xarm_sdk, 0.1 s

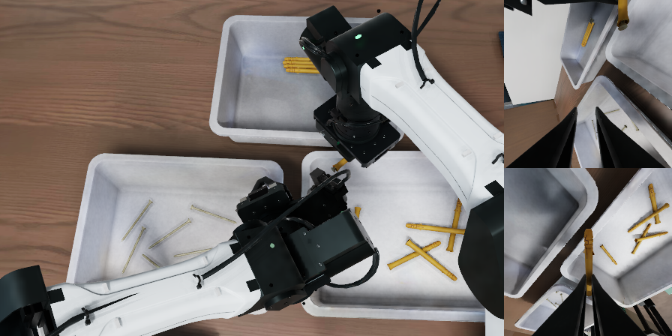R 316 -40 148, -4 0 -100, -74 -68 3, 7. L 247 76 166, 78 23 -58, -46 -41 -79, 25. Camera -5 10 873, 37 12 -92, 8 -99 -10
right.set_servo_cartesian([315.8, -40.2, 148.5, 178.3, 1.9, -47.6])
right.set_gripper_position(64)
left.set_servo_cartesian([247.1, 76.1, 165.8, -126.3, -12.3, -65.0])
left.set_gripper_position(236)

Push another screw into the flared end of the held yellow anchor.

right.set_servo_cartesian([315.3, -39.8, 150.5, 178.7, 0.9, -17.6])
right.set_gripper_position(16)
left.set_servo_cartesian([236.3, 86.6, 150.1, -139.4, -14.3, -61.4])
